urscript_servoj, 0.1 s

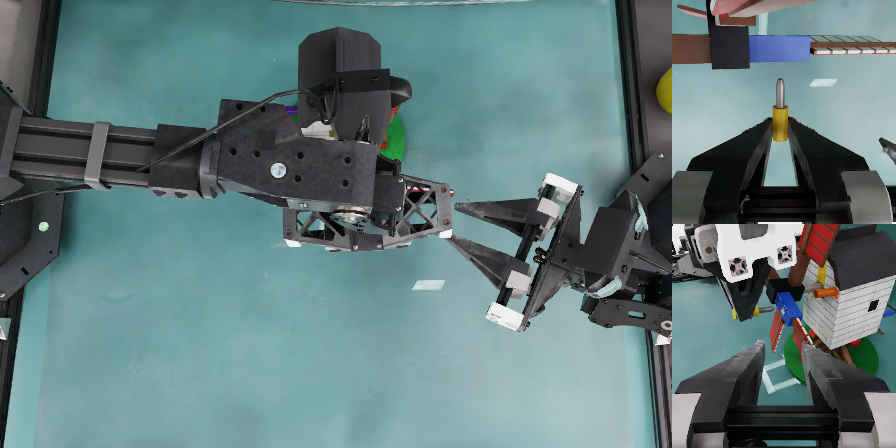R joints 34 -10 59 -105 61 139, -33 -125 193, 42 89 -18, 90 -43 -1, 26. L joints -5 25 -24 2 83 -98, -39 -35 180, 4 -10 -99, 5 -99 10, 9. Camera -165 -11 786, 22 2 -98, 1 -100 -2
servoj([0.5939, -0.1814, 1.0281, -1.8287, 1.0591, 2.4292]) # right
rq_move(156) # right
servoj([-0.0859, 0.4299, -0.4188, 0.0391, 1.4414, -1.7110]) # left
rq_move(220) # left

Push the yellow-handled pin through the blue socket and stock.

rq_move(154) # right
servoj([-0.0878, 0.4305, -0.4210, 0.0354, 1.4447, -1.7101]) # left
rq_move(255) # left
